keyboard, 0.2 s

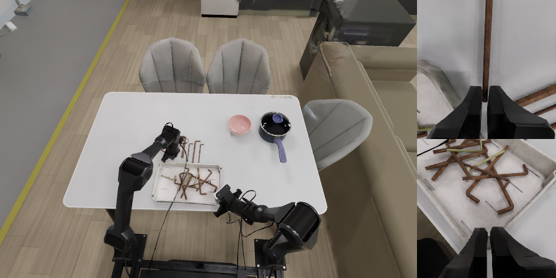R 51 992 341, -48 72 50, 72 0 70, 2. L -181 1012 572, -9 99 5, 54 0 84, 5. Camera 1045, 0 83 56, 100 0 0

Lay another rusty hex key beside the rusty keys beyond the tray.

L> d14 r21 s1 e5 l1 x5
